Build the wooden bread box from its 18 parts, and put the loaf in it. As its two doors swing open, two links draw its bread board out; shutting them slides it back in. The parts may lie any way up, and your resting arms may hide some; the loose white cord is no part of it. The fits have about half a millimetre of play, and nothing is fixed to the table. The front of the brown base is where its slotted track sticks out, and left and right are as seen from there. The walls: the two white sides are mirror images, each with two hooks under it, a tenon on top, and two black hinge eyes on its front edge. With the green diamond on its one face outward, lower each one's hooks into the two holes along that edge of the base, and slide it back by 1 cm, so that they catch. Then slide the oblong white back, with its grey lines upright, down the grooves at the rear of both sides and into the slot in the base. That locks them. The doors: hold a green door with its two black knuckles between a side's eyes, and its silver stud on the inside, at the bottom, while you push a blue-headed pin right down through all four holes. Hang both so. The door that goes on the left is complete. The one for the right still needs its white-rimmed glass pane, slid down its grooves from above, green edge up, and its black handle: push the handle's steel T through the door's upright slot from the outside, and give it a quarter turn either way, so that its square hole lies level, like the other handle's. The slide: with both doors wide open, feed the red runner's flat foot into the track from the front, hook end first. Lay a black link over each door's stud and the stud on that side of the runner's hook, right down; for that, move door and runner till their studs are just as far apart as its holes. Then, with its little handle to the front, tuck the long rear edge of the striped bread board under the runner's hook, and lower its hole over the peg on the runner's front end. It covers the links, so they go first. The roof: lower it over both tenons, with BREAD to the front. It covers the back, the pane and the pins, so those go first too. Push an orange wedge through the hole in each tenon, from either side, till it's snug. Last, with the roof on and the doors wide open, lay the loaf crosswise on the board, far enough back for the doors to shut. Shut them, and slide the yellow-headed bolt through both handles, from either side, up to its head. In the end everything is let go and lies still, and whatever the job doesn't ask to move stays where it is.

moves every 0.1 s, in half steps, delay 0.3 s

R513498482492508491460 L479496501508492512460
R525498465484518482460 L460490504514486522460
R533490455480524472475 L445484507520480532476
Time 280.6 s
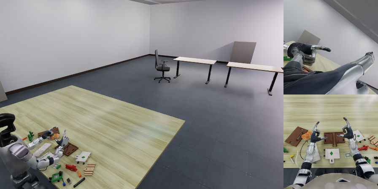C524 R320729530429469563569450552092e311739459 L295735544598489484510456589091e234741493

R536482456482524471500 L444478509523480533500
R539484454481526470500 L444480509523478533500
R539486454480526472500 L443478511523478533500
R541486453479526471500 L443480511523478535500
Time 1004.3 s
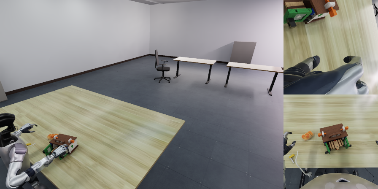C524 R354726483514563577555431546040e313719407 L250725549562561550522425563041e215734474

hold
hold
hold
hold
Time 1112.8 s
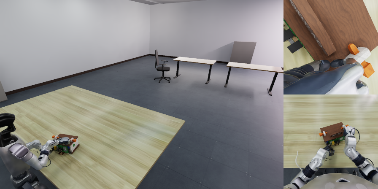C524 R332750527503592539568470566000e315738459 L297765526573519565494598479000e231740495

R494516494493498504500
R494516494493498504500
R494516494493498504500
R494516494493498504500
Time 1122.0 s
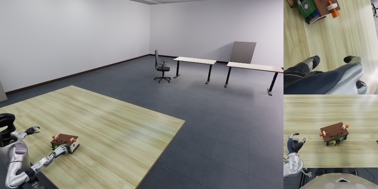C524 R354726482516562577553429546040e312719407 L261726545580536547459477588040e201709506

L487470520536512534500
L485472521535512532500
L483472522532514532500
L486468523534514531500
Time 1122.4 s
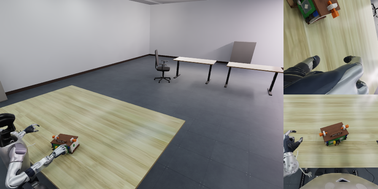C524 R354726482516562577553429546040e312719407 L259722547576544547472456585040e199702506

L488466522534514531500e502450496
L491464523536516530500
L488468522536516530500
L490470521538518530500
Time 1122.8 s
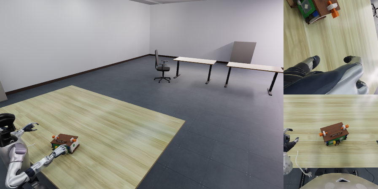C524 R354726482516562577553429546040e312719407 L255721549570553548491440579040e199691506

L488492510528514525500
L487510501518508517500
L489520498509504511500
L488522496505502508500
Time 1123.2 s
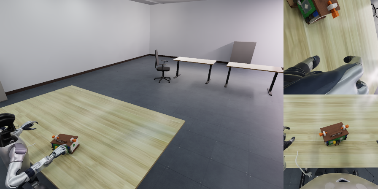C524 R354726482516562577553429546040e312719407 L252718551565558550510429569040e198688503

L486520497505500508500
Re494508502 L487516499504500507500
Re492508503 L488516500504500507500
L488516500504500507500
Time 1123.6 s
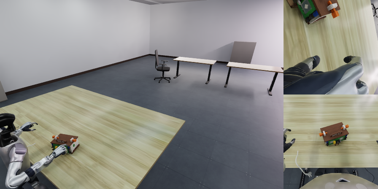C524 R354726482516562577553429546040e312719407 L251721550563559550517426565040e198687504

L488516500504500507500
L488514500e494510494
L489508502e492512491
L492506503
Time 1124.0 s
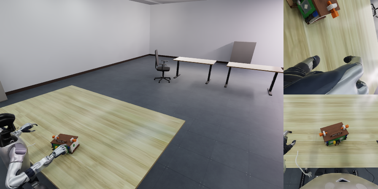C524 R354725482516562577553429546040e312720408 L251724549562561550520426564040e199687505

L494504502
L493502504
L493502504
L498498504
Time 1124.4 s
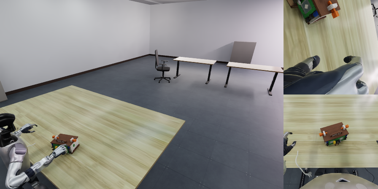C524 R354726482516562577553429546040e312720408 L250725549562561550521426564040e199688505

hold
hold
hold
hold
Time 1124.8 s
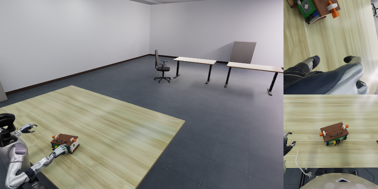C524 R354726482516562577553429546040e312720408 L250725549561561551521426564040e199688505

hold
hold
hold
hold
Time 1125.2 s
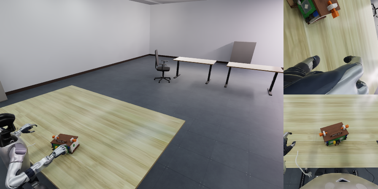C524 R354726482516562577553429546040e312720408 L249725549561561551521426564040e199688505

hold
hold
hold
hold
